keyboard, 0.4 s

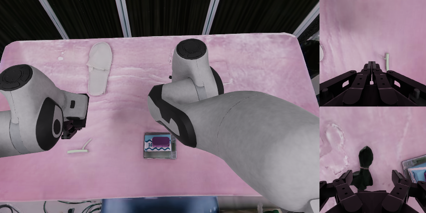R 71 747 309, 2 100 0, -29 1 -96, 74. L -290 697 208, 0 100 -1, 0 -1 -100, 1. Camera 858, -2 93 37, 100 2 0

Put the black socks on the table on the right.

R> d4 f8 w8 e1 L> x1
